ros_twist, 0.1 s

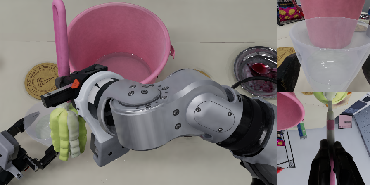R 273 46 309, 50 62 -61, -59 76 29, 2. L 282 133 81, 78 -62 -9, -62 -79 1, 75. Camera 82 -59 693, 42 2 -91, 4 -100 0

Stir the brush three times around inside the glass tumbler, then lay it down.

right_twist: {linear: {x: 0.004, y: -0.078, z: -0.010}, angular: {x: 0.18, y: 0.46, z: -0.52}}
right_gripper: {position: 0.000}
left_twist: {linear: {x: 0.041, y: 0.069, z: 0.019}, angular: {x: 0.00, y: 0.00, z: 0.00}}
left_gripper: {position: 0.035}
